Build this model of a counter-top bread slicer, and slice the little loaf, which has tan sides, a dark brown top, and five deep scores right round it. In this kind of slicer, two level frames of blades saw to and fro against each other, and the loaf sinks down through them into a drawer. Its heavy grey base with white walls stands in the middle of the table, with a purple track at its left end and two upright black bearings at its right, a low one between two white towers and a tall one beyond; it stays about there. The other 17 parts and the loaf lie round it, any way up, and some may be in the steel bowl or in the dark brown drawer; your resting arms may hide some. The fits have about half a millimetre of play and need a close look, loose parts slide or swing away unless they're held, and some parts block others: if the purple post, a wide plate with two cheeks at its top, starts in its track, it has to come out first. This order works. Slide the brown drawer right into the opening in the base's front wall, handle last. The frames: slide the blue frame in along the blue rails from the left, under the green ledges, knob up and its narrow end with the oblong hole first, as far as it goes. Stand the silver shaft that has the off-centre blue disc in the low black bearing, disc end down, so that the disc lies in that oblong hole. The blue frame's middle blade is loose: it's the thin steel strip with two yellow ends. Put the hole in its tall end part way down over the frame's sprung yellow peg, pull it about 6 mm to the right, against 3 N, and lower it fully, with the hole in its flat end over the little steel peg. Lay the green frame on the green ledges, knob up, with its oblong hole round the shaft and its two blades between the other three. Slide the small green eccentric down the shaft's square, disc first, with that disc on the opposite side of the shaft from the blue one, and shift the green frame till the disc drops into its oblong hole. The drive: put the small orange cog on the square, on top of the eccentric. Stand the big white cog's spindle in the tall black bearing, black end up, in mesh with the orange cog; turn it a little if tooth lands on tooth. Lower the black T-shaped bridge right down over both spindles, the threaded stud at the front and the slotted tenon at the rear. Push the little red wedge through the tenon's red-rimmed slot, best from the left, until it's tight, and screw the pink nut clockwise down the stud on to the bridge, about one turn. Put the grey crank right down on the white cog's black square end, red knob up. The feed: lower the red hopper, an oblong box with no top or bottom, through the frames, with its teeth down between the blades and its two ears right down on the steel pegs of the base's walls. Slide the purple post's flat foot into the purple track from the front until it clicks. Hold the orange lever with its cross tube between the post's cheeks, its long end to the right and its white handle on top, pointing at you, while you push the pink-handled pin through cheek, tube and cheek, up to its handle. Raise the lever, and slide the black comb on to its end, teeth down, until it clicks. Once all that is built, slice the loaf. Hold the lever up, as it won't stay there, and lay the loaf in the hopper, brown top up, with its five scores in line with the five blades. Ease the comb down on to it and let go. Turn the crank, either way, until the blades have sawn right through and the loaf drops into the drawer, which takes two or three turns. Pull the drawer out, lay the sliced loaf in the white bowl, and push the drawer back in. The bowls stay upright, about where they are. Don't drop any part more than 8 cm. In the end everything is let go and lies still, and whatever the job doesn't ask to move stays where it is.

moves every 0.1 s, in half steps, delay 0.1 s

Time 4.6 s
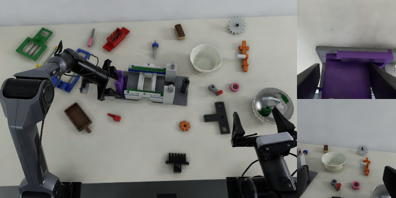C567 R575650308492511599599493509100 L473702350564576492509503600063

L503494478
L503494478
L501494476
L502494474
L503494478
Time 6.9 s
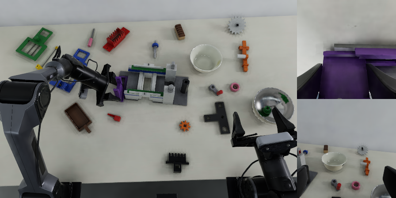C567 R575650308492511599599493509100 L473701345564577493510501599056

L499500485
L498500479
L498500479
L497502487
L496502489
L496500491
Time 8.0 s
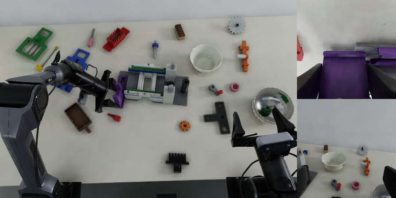C567 R575650308492511599599493509100 L473701338564576489512504599056

L496500509
L496500507
L497500505
hold
hold
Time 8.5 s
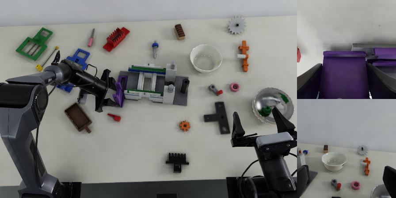C567 R575650308492511599599493509100 L473701339563577491512502599056

L498478498
L497456495
L444460494498482502490
L390476490493466503490
L346494491489452504490
L334500492489446504490
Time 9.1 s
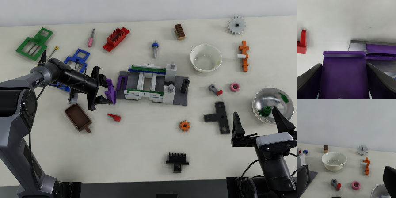C567 R575650308492511599599493509100 L463695340563577499498502600056

L334500492491446504490
L336500493493446505490
L336502493495446505490
L336506491497446505490
L334508490497444505490
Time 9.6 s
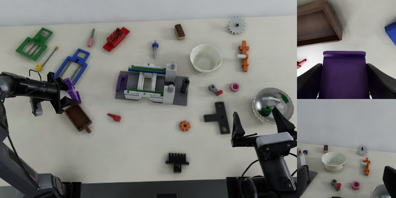C567 R575650308492511599599493509100 L429694340557579520459506591056

L335510488499444506490
L334514490499444506490
L331516494499444506490
L331518494501444504490
L331518494501442504490
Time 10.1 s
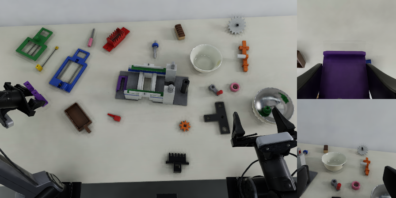C567 R575650308492511599599493509100 L396695338541582541426503568056

L387514494502460502490
L443510498500480500490
L484508500500494498490
L498506502
L500506502
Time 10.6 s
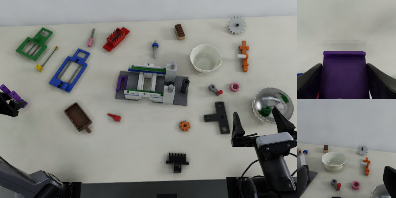C567 R575650308492511599599493509100 L378697337529582549414500551056

L502506502
L502506502
hold
hold
hold
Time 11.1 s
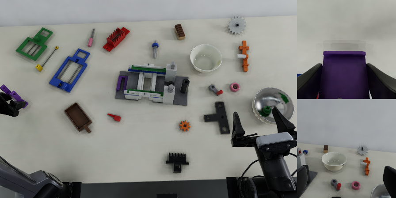C567 R575650308492511599599493509100 L378698337529582549414501550056

hold
L502510500
L500522502
L500526502
L498526500
L496520499
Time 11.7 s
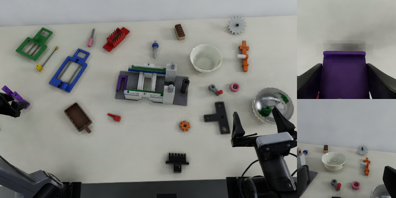C567 R575650308492511599599493509100 L379700338531582549414502551056

L496518499
L497514497
L499510496
L499508496500500500514
L499508496500500500512
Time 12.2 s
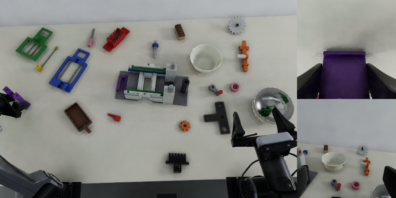C567 R575650308492511599599493509100 L378702338531581549414502551056

L499506496498500502510
L501506496
L501506496
L499504496
L499504496
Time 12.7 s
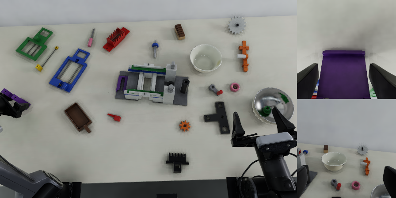C567 R575650308492511599599493509100 L378702338530581550414501551067

L501504496
L497488487
L491470477
L496458460499516504500
L501448447502532511500
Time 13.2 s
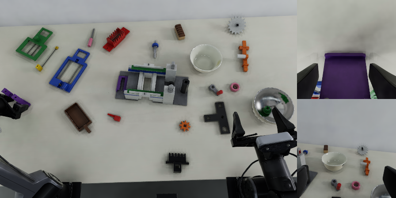C567 R575650308492511599599493509100 L377702336530582548414501552067

L517458434502558519500
L529470424501578525500
L541480427498590526493
L548482433498594526493
L551484444497596524500
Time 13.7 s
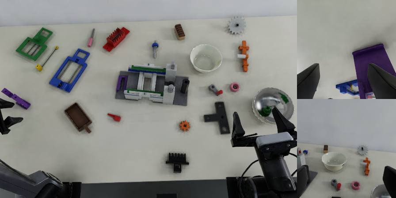C567 R575650308492511599599493509100 L381696323536587533444492583062

L554486450497596524500
L554486459495596521500
L551488462493596521500
L552488470491598521492
L553490475491596521492
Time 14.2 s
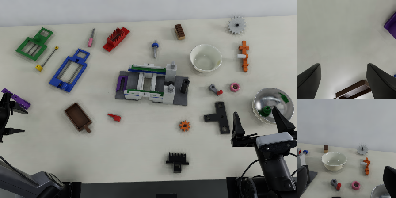C567 R575650308492511599599493509100 L390695314535594505509491599059

L552492477490596518500
L552492479490596516500
L547492482488596516500
L547492484488596516500
L547494484488594516492
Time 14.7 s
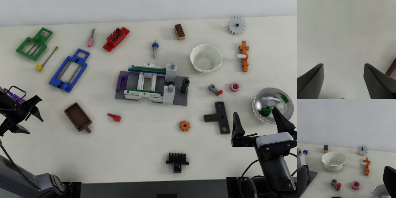C567 R575650308492511599599493509100 L400694311518596480570502572053

L547494484486594517492
L546494488488594516500
L543494493488594516500
L542496497490594516500
L542496497490596516500
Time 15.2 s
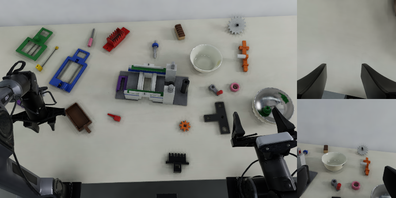C567 R575650308492511599599493509100 L410694308489594467598515512045

L541496499491596514491
L543496499489594514491
L543496499489594514489
L545496500489594514493
L545496502489594514500
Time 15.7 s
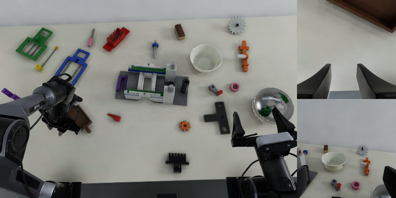C567 R575650308492511599599493509100 L420694308460588476582522447032

L547496502489594514500
L547496502489594514500
L549498502489594514500
L548498504489594514500
L550496505489594514500
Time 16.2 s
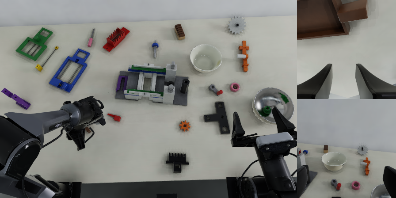C567 R575650308492511599599493509100 L431695308443582501528520406030

L551496503489594514500
L551496503489594514500
L551498503488594516500
L553498503488596516500
L553496501488596516500
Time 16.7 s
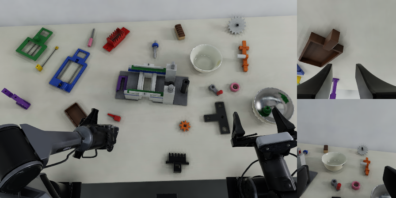C567 R575650308492511599599493509100 L442695308446578531462510408030

L555496500490596518500
L537496500493564513500
L520496500497532505500
L506496501500510502500
L502496500
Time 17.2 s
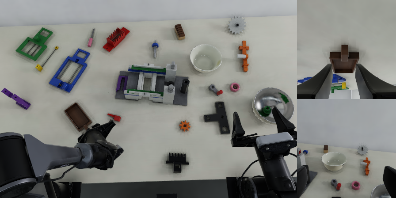C567 R575650308492511599599493509100 L450695307459577549424500435030

L500496502
L500496502
L500496502
hold
hold
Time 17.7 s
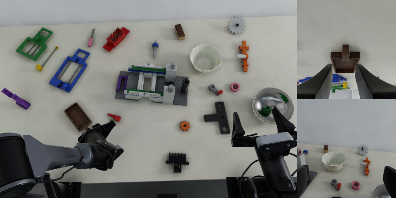C567 R575650308492511599599493509100 L450695307459577549423500436030

hold
L498498500
L498498498500500498500
hold
hold
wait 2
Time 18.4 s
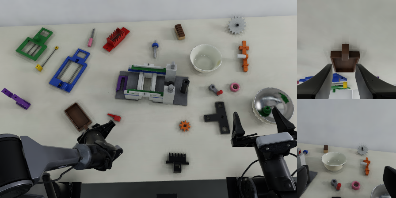C567 R575650308492511599599493509100 L450695307460577550423501436030

L495500497500498500500
L489502494500498502500
L491502494
L495500497
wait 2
L504500501
L507500504
L507500504
L507500504
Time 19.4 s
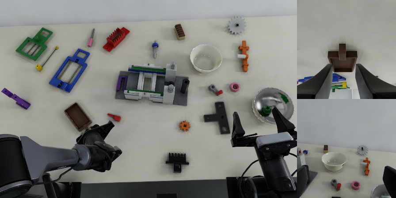C567 R575650308492511599599493509100 L449695306459577549423500436030

L505500503
L505500503
hold
hold
hold
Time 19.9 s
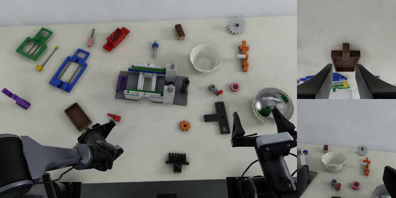C567 R575650308492511599599493509100 L450694307459577550423501436030

hold
hold
hold
hold
L498500500
hold
hold
hold
hold
L500500498500502498500
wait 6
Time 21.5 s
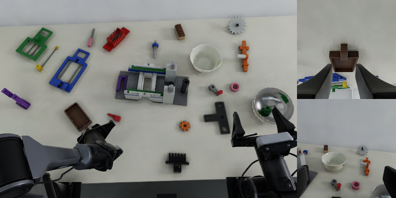C567 R575650308492511599599493509100 L450695307459577549423500436030

hold
hold
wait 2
L500500502
hold
hold
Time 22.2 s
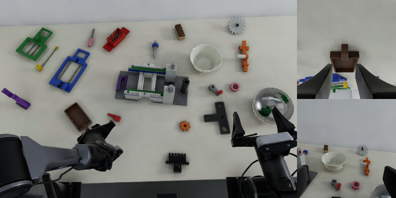C567 R575650308492511599599493509100 L450695307460577550423501436030

hold
hold
hold
L500500502
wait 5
L500500500500498500500
L500500498500496500500
hold
hold
hold
hold
L492516510
L482528518500496502500
L482530518
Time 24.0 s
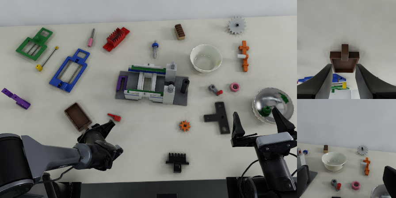C567 R575650308492511599599493509100 L449696307459577549424501435030

L482530515
L483528513
L483528511
L486524507
L487522505
